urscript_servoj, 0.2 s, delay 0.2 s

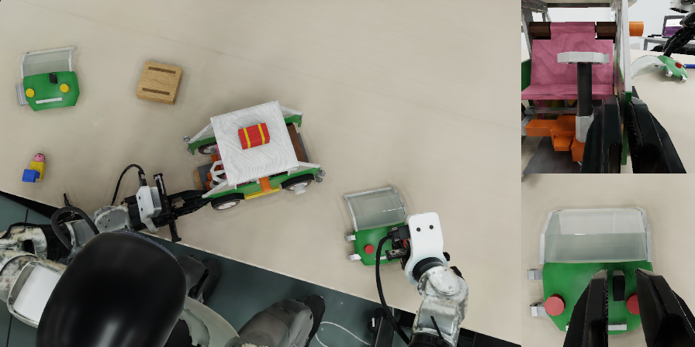R joints -15 -86 25 10 65 16 37, 295 -290 59, 59 39 -71, 53 -85 -3, 20. L joints -10 55 -55 -3 -37 -44 -7, 230 44 77, 59 -80 11, -80 -60 0, 6. Camera 55 -128 928, 28 11 -95, 36 -93 0
servoj([-0.2562, -1.5073, 0.4398, 0.1773, 1.1294, 0.2762, 0.6544]) # right
rq_move(192) # right
servoj([-0.1748, 0.9619, -0.9547, -0.0516, -0.6428, -0.7677, -0.1238]) # left
rq_move(236) # left

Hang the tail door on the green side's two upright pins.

servoj([-0.6856, -1.4662, 0.6207, 0.1594, 0.9075, 0.8075, 0.7430]) # right
rq_move(190) # right
rq_move(255) # left
